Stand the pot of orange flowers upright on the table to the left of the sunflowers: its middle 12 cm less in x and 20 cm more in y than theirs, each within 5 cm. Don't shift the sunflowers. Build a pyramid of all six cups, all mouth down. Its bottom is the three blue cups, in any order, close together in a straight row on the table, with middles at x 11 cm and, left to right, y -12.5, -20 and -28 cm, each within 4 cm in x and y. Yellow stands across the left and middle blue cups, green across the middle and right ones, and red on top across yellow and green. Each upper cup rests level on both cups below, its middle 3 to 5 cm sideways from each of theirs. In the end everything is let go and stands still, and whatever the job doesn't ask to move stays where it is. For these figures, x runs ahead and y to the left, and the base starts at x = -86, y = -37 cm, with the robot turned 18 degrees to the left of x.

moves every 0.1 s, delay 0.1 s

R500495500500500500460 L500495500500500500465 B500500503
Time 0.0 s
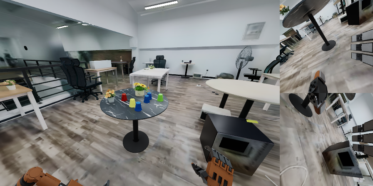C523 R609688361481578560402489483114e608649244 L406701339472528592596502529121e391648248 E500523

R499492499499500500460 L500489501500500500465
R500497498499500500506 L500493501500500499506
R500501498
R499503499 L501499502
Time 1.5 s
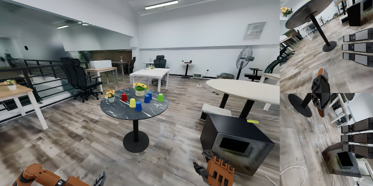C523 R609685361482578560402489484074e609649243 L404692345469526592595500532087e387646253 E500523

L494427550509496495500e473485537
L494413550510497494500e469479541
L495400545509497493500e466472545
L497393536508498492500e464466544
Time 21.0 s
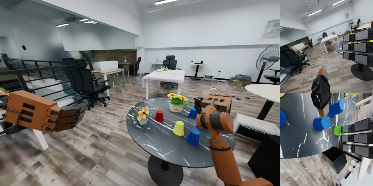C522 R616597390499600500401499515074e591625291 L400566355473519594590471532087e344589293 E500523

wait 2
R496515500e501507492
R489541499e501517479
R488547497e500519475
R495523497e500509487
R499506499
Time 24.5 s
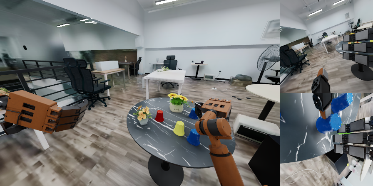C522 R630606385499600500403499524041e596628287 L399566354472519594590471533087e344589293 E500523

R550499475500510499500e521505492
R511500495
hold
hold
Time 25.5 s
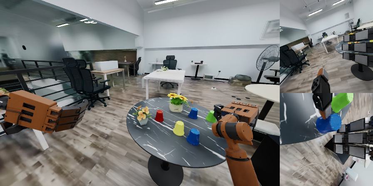C523 R645611375499600500406499535041e604634282 L400569354474519594590471531087e344592293 E500523

R501509499
R500508500
R500506500
R500505499
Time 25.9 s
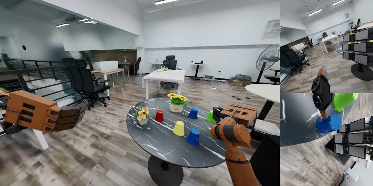C523 R645614375499600500406499535040e604635279 L400569354474519594590471531087e344592293 E500523

R500503499500500500516
R500501500500500500516
hold
hold
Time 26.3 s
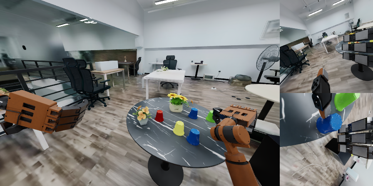C523 R645615375499600500406499535055e605635279 L400569354474519594590471531087e344592293 E500523

hold
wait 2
R499500500500500500512
R496500499500500500512
R495497499500500500509
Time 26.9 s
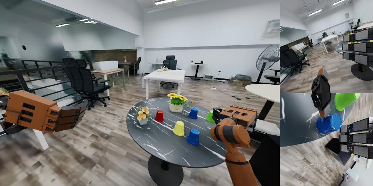C523 R645615374500600500406500535068e604635279 L400569354474519594590471531087e344592293 E500523

R494493499500500500507
R496489499
R498486500
R499485500
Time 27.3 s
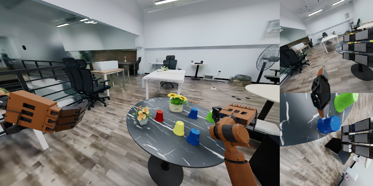C522 R643608377500600499406500534074e603631283 L400566355473519594590471532087e344589293 E500523

R499486500
R499492500
R499492500
R499488500
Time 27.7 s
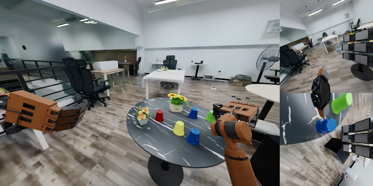C522 R642604377500600499406500534074e602629286 L400566355473519594590471532087e344589293 E500523

R499485500
R499485500
R499492501
R499498501
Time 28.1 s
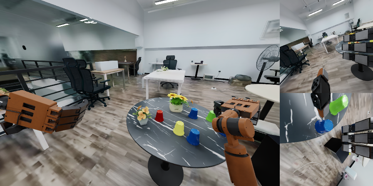C522 R642598377500600500406500534074e602627289 L400566355473519594590471532087e344589293 E500523

hold
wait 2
R498500499e499500500
R492501499497499500500e494498502
R483502499493497500500e488496506
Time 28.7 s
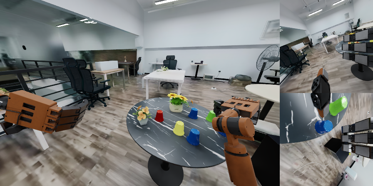C522 R641598376500600498406500534074e600626290 L400566355473519594590471532087e344589293 E500523

R473501498490495500500e482493508
R467500497488494499500e478491510
R461498496486492499500e474488511
R456495494485491498500e471486511
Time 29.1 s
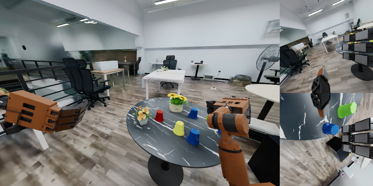C522 R628598374503598479403508524074e591623293 L400566355473519594590471532087e344589293 E500523

R453491492484489496500e469484510
R451487490483487495500e467483509
R452484489484486494500e467481507
R454481489485485492500e468481505
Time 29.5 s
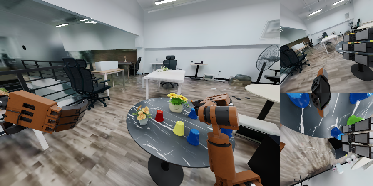C522 R608593370516589457402519503074e578616297 L400566355473519594590471532087e344589293 E500523

R456478488486485491500e470481504
R460477487487485491500e472481502
R464477488489486491500e474483500
R469479490491487491500e478485499
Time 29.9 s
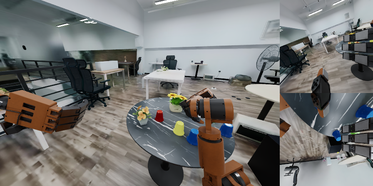C522 R592584364539575446408531476074e567609298 L400566355473519594590471532087e344589293 E500523

R475483491493489492500e482488498
R482487493495492494500e487491499
R490492496497496497500e493494499
R496497499e497497500
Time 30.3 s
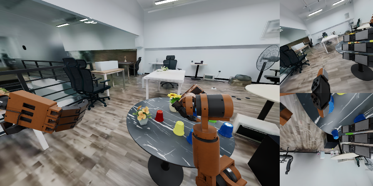C522 R584578362552566446415537463074e561605297 L400566355473519594590471532087e344589293 E500523

hold
hold
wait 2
R499509500e502507496
R498532500501501500500e507524485
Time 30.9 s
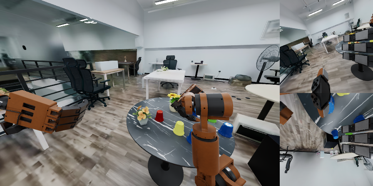C522 R583579362553566446415537463074e561608295 L400566355473519594590471532087e344589293 E500523

R496556499e511540472
R495568495e514545463
R494565491498499499500e513540461
R495542492e509525473
